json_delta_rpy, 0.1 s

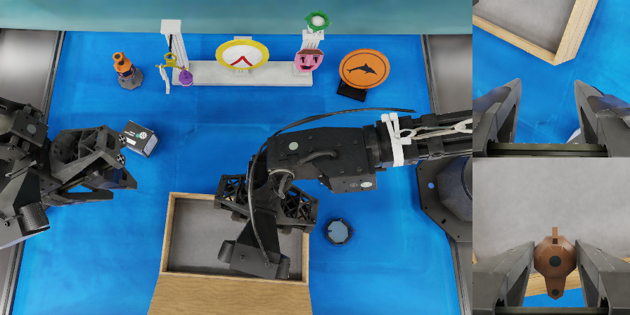R -80 -36 109, -25 6 -97, 24 97 0, 31. L -50 174 212, -21 -48 -85, -29 86 -41, 40. Camera -137 -2 687, 28 1 -96, 2 -100 -1

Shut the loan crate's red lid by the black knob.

{"right": {"position": {"x": 9.1, "y": -22.5, "z": 4.9}, "rotation": {"roll": 1.1, "pitch": -0.1, "yaw": -1.3}, "grip": 0.00}, "left": {"position": {"x": -18.9, "y": -14.3, "z": 2.2}, "rotation": {"roll": 1.9, "pitch": 1.5, "yaw": -2.0}, "grip": 0.57}}
